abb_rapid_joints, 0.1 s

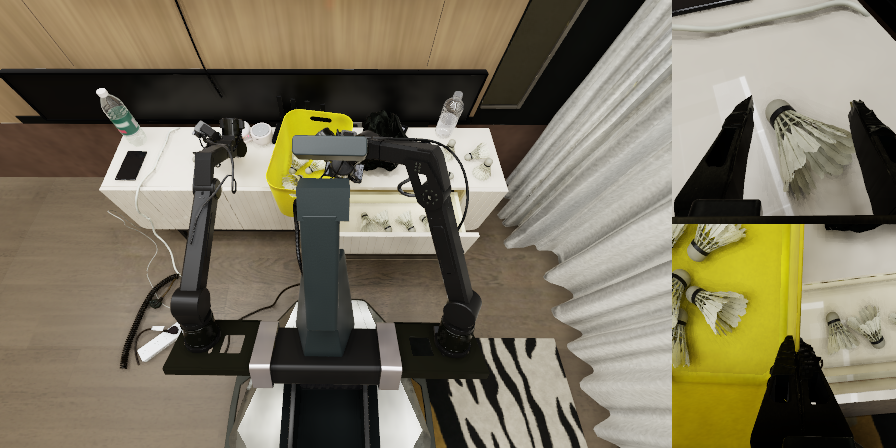R joints 57 113 -111 47 -49 49, 399 -43 184, 57 -3 -82, -14 -99 -6, 3. L joints 0 139 -130 9 62 -44, 585 476 74, 32 88 -34, 94 -34 0, 59. Camera -198 -29 950, 48 1 -88, 2 -100 0
T_ROB_R: MoveAbsJ [56.8,113.2,-111.0,47.0,-48.7,49.4], vmax, fine, tool0;
T_ROB_R: g_MoveTo 3.1;
T_ROB_L: MoveAbsJ [-0.4,139.3,-129.7,9.3,62.2,-43.6], vmax, fine, tool0;
T_ROB_L: g_MoveTo 59.5;

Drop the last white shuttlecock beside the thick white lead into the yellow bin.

T_ROB_R: g_MoveTo 0.0;
T_ROB_L: MoveAbsJ [0.0,140.4,-132.2,11.1,62.1,-44.1], vmax, fine, tool0;
T_ROB_L: g_MoveTo 59.8;
